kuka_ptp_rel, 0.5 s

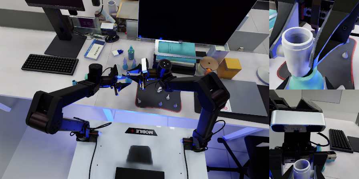R joints 36 107 56 57 -59 -4, 281 86 205, -10 99 5, 99 10 10, 23. L joints -14 72 30 17 55 25, 276 90 150, 29 -92 -26, -95 -30 0, 38. Camera -156 32 819, 49 2 -87, 7 -100 1

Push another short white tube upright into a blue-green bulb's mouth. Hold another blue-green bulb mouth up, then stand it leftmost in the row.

R: PTP_REL {A1 -0.13, A2 -1.47, A3 -1.13, A4 -0.10, A5 -0.27, A6 -11.66}
R: GRIP(0.0)
L: PTP_REL {A1 -0.01, A2 0.11, A3 0.12, A4 0.00, A5 -0.03, A6 -0.01}
L: GRIP(0.0)
